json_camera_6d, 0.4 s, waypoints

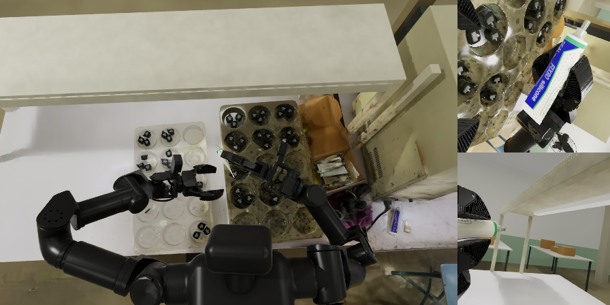R -14 10 1075, -91 -40 10, 3 19 98, 25. L -23 105 1137, 95 -5 31, 27 65 -71, 105. Camera 1406, 0 -35 -94
{"right": {"position": [-0.014, 0.010, 1.075], "rotation": [0.409, -0.898, 0.164, 0.025, 0.191, 0.981], "gripper": 0.025}, "left": {"position": [-0.023, 0.105, 1.137], "rotation": [0.170, -0.756, -0.633, 0.266, 0.653, -0.709], "gripper": 0.105}}

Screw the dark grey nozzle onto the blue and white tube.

{"right": {"position": [-0.014, 0.011, 1.076], "rotation": [0.409, -0.898, 0.163, 0.024, 0.190, 0.982], "gripper": 0.000}, "left": {"position": [-0.034, 0.122, 1.162], "rotation": [0.397, -0.387, -0.832, 0.140, 0.922, -0.362], "gripper": 0.105}}
